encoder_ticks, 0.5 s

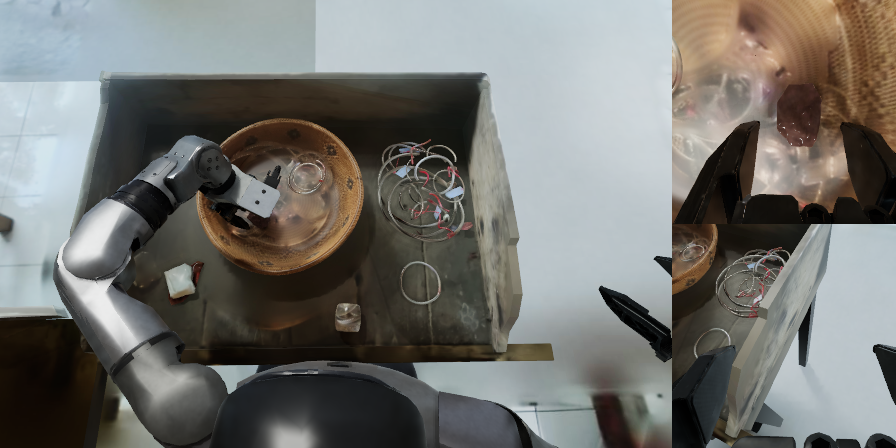R joints 35 -67 -80 -2 37 51 86, 170 -347 229, 72 41 -56, 46 -89 -6, 81. L joints -87 62 -95 24 -27 -11 -70, 295 155 38, -13 -26 -96, -91 42 0, 47. Camera 74 -1 665, 32 2 -95, 5 -100 0
2448,1281,1143,2021,2468,2633,3022,81,1058,2751,970,2321,1744,1920,1246,47

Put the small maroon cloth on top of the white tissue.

2448,1281,1143,2021,2468,2633,3022,81,1084,2733,963,2330,1758,1911,1276,47
